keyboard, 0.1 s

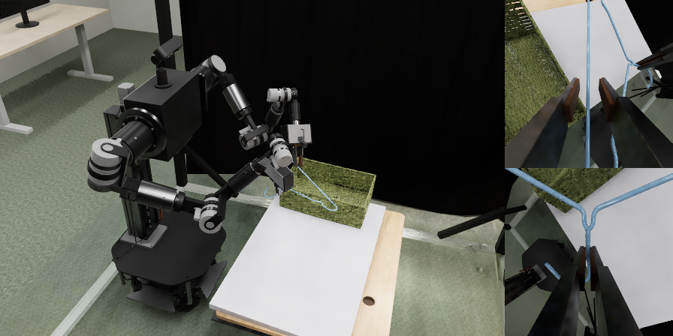R 106 1089 1422, 8 97 25, 57 16 -80, 4. L 194 1044 1557, 7 83 -55, -78 -30 -55, 23. Base. Camera 1326, 0 56 83, 100 0 0

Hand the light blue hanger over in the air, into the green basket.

R> x4 L> d1 f1 x1
